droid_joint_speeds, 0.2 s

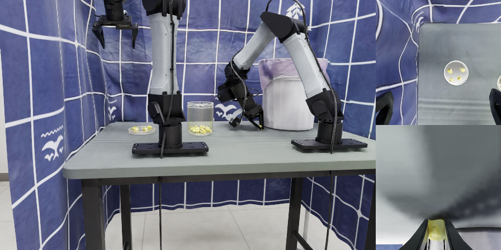R joints 31 120 76 -66 24 -50, 284 -138 15, -5 -51 -86, 100 -9 -1, 17. L joints 40 90 110 -88 18 36, 274 394 315, 48 -1 -88, 2 -100 2, 98. Camera -663 261 204, 98 -11 -19, -12 -99 1

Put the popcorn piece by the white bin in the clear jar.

[0.02, -0.10, 0.10, -0.20, -0.01, 0.06, 0.92, 0.00, 0.00, 0.00, 0.00, 0.00, 0.00, 0.00]
